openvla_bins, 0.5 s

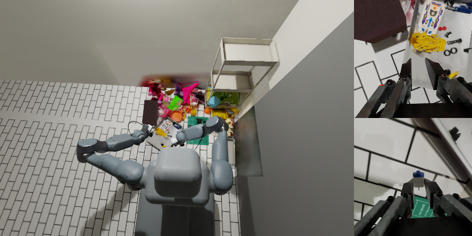R 41 252 1515, 1 36 93, -29 -89 35, 19. L -236 130 1445, 17 -4 98, 92 37 -14, 24. Camera 1552, 0 -36 -93

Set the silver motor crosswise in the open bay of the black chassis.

193 66 143 127 144 174 0 128 128 128 128 128 128 62
